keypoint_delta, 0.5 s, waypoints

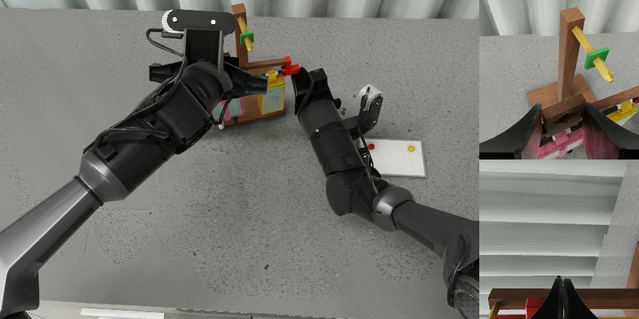R 75 585 455, -29 4 96, 3 100 -3, 0. L -52 504 417, 13 62 78, 99 -1 -16, 29. Camera 715, -4 88 47, 100 4 0

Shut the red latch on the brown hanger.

R491494450502444500502543500 L497503500466503505523502495
